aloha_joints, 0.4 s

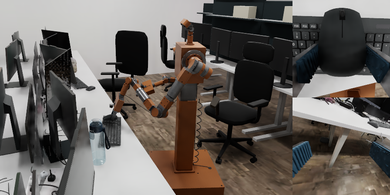R joints 70 -69 -85 -118 12 29 -9, 390 -393 58, 93 0 -36, 13 -94 31, 88. L joints -121 -93 138 -97 -2 105 -52, 571 178 72, 41 4 -91, 7 -100 -1, 60. Torso joints 131. Base. Camera 411 1973 867, -4 -94 -34, -100 5 0
[-2.111, -1.621, 2.417, -1.685, -0.030, 1.824, -0.908, 0.69, 1.217, -1.198, -1.479, -2.056, 0.208, 0.504, -0.156, 1.00, 0.131, 0.000, 0.000, 0.000]

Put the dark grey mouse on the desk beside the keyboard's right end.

[-2.128, -1.670, 2.436, -1.623, -0.011, 1.817, -0.937, 0.45, 1.217, -1.198, -1.480, -2.056, 0.208, 0.504, -0.156, 1.00, 0.131, 0.000, 0.000, 0.001]
